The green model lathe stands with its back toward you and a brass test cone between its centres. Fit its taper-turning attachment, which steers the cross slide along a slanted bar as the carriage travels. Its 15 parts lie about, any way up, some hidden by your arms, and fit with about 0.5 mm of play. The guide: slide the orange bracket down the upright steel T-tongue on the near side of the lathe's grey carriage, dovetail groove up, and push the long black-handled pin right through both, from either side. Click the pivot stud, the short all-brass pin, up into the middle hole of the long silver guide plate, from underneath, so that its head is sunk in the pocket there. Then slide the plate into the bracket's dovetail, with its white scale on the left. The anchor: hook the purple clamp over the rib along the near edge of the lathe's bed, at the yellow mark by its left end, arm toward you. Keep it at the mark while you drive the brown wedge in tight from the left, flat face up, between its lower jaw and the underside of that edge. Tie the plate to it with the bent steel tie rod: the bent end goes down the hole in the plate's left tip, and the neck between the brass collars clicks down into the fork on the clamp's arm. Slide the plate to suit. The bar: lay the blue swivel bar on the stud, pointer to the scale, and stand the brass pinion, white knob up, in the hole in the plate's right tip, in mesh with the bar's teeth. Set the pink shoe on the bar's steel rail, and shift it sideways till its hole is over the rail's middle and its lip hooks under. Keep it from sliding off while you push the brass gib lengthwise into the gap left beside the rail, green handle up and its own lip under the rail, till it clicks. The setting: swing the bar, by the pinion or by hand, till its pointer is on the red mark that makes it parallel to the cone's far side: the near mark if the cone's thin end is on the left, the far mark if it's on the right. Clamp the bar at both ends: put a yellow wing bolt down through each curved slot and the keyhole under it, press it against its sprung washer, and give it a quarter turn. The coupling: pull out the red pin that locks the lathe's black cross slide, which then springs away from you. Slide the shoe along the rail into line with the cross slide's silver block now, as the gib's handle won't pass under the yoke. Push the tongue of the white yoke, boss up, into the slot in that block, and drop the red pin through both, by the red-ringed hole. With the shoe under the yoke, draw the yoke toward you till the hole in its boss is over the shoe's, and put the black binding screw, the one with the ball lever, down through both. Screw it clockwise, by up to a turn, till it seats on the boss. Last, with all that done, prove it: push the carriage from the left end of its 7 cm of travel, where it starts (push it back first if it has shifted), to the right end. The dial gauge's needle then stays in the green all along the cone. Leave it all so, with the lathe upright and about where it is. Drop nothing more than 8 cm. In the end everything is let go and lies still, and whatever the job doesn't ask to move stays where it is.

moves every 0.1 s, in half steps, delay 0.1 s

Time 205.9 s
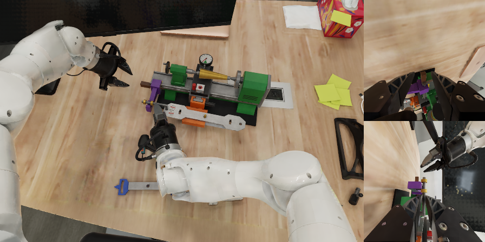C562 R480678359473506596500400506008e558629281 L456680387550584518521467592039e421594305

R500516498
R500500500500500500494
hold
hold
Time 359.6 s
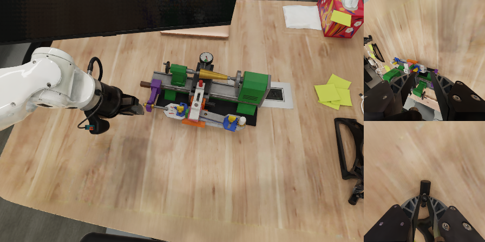C562 R637702293497600496422500563012e613586241 L471652337546586521412542522035e382586271

R500500500500500500490
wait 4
R496490502 L506496497500498496500
R491480505 L513492494497496494500
R472460516 L531482490493490491500
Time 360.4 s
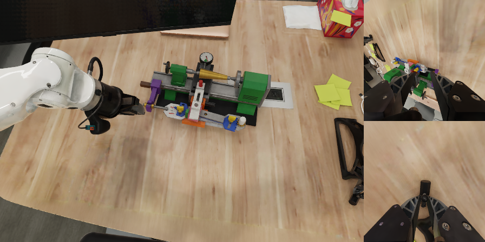C562 R636701293497600495423501563012e614585240 L472651337547586521412543521035e382586271

R454446522500502504490 L545472486490484487500
R422442536499506508490 L558464483487478479500
R400446542497510508490 L562460480485472474500
R387448546493510511490 L564462478483474474500
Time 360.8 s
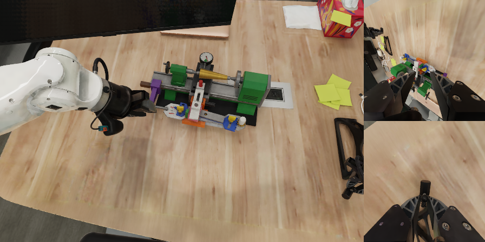C562 R624692296493599492426500567012e614582237 L482645334555581521417555504035e383586273

R385450546492512513490 L562462478483476476500
R389452544492512513490 L552468484488480481500
R388452542490512513490 L546474484490486487500
R388452542488514516490 L533484488495492493500
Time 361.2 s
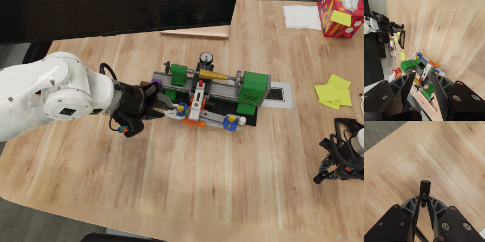C562 R601682304481597487434497575012e611577245 L493638331563574523428567483035e384585275

R388454540488514516490 L519488492497496494500e505510507
R390456538488516514490 L509494495e500510502
R389458534486516516490e476496547
R387458534486514516490e476502547
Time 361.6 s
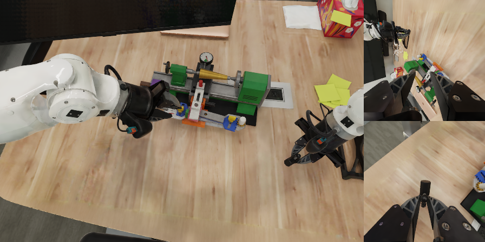C562 R578672312467593483445496584012e607573255 L497636329565572523431569480035e385586276

R391464531484516518490
R389462530484516518490
R389462532486516516490
R385460532486516514490
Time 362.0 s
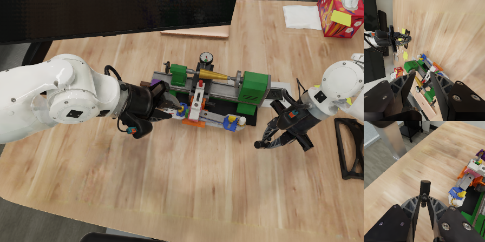C562 R555663319452585479458499591012e601572264 L497636329565572523431569480035e385586276

R385460532488514514490
R385460532490512513490e467510542
R385460532490512513490e467514542
R389466528489510511490
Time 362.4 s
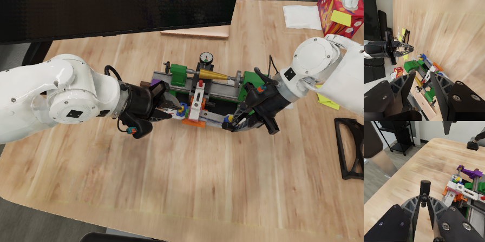C562 R532654327441578479469502595012e595572272 L497636329565572523431569480035e385586276

R393468527491508509490
R411488517495504507490
R432508504
R459520493
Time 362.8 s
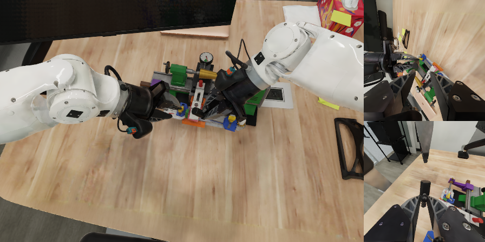C562 R514649332435573479475505597012e588573279 L497636329565572523431569480035e385586276

R471518491e495520509
R485512494e500518504
R493508495
R500504498
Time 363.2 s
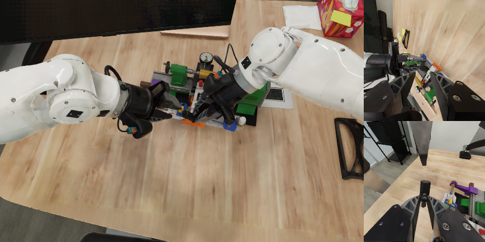C562 R509651331435573478474505596012e586575281 L497636329565572523431569480035e385586276

hold
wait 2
L506510503500498502500
L515518504
L521526504498500502500
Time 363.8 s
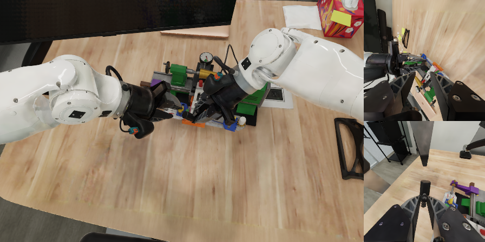C562 R509652331435573478474506596012e586576281 L498637329565572524430569479035e386586277

L519526508498498502500
L517522508
L513516504
L509514505
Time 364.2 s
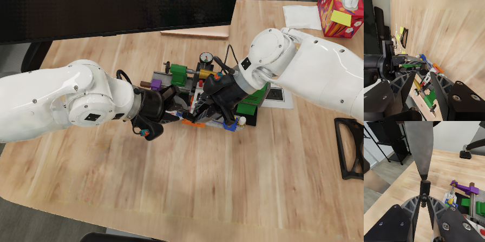C562 R509652331435573478474506596012e586576281 L502642330564573524430568479035e389587282

L509514505
L509514505
L509512505
L505508505
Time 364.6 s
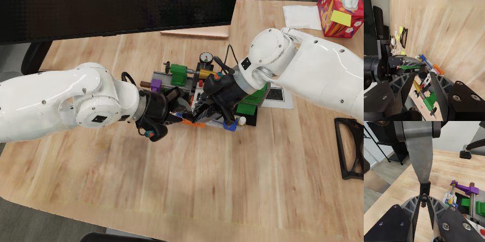C562 R509652331435573478474506596012e586576281 L504644331564573524430568478035e390588283

L502506504
L505508505
L502506504498500502466
L500502502498500502466
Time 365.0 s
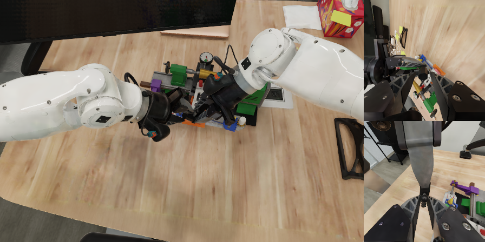C562 R509652331435573478474506596012e586576281 L505645331563574523430568478028e391588285

L500498504500500500480
L499500504500500500481
L498500502500500500481
L498500502502500500481
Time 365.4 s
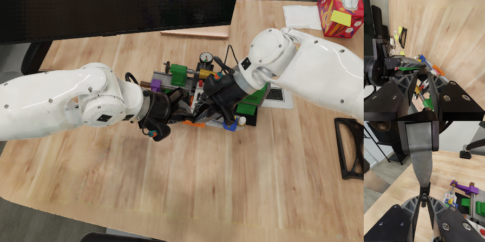C562 R509652331435573478474506596012e586576281 L505646331563574523429567478020e392588285

hold
hold
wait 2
R500500500498500500514
R502500500498500500510
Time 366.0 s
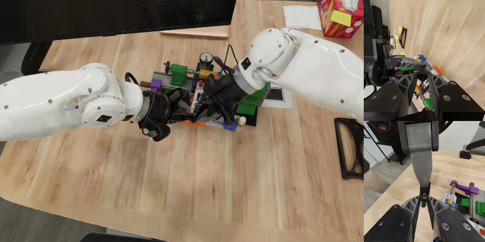C562 R509652331435573478474506596013e586576281 L505645331563574523429567479020e392588285

R500500498500500500507
hold
hold
hold
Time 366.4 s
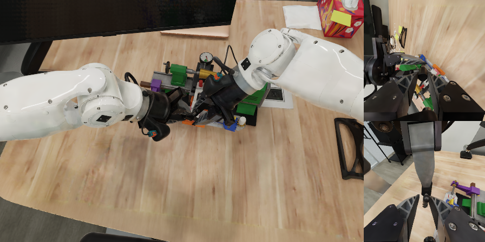C562 R509652330435573478474506596021e586576281 L505645332563574523429567479020e392588285

R509492505
R515486506
R526472511
R534460514
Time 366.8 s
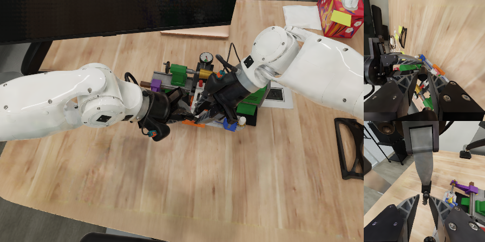C562 R511650331435573477474507596021e587575280 L505645332563574523429567479020e392588285

R530462514
R522470511
R511484505
R502492504
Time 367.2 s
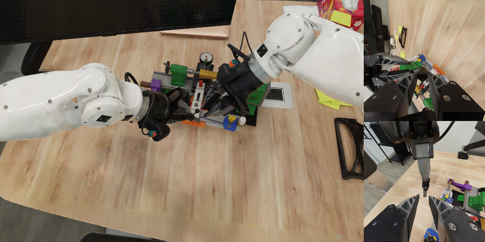C562 R516644333435573478474506596021e588573278 L505645332563574523429567478020e392588285

hold
hold
R506504501500504500500
R512508503500508500500
R531524506500518500507
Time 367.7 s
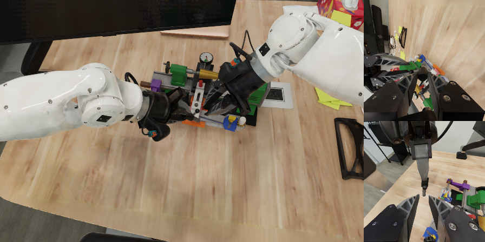C562 R517644333435573479476506597021e589573277 L505645332563574523429567479020e392588285

R546534511500528500507
R560546511498540500508 L503502508499496504490
R564550512498548500505 L506504515497494508490
R564550510498548502505 L510506529494490517490
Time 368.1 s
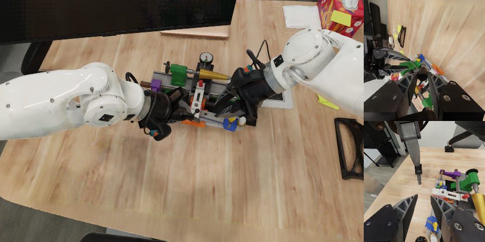C562 R526651337432573495499505600031e596575271 L505646332561576524428565476020e394588287

R562548509498546502500 L513506541491484525490
R553544506496538500500 L518506548488478536490
R547538502496528500500e526528465 L518506552487474544490
R531526502498518502500e517524476 L518506552487474546490
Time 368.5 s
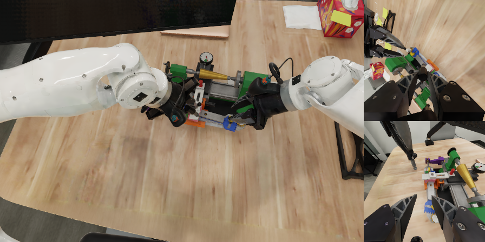C562 R537659340433573515528506596034e603579263 L507649340539589523420545461020e408584297

R520522498498512502500 L518506552487472544490
R508512497 L517508554487472542490
R502506498 L517508556487474542490
R500504498 L514516549492480531490
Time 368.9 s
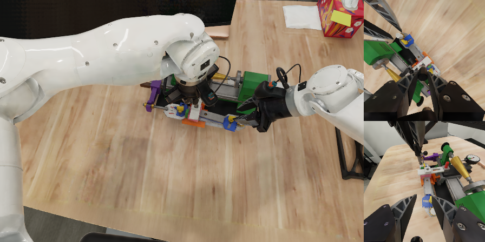C562 R541662340434573519534506594034e605582260 L510651349504599517420513442020e434578307

R500504498 L515520538494486521490
L504524520495492511490e554494497
L503524508e526488497
L493510509
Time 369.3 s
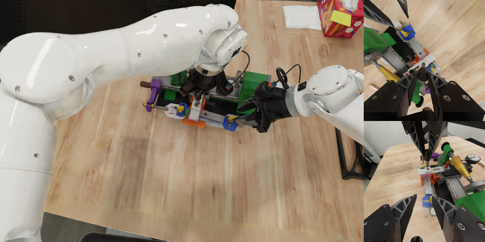C562 R541663340434573519534507594034e605582260 L512655355490599512424500435020e451577308

L497502504
hold
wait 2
L500504500
L502508500
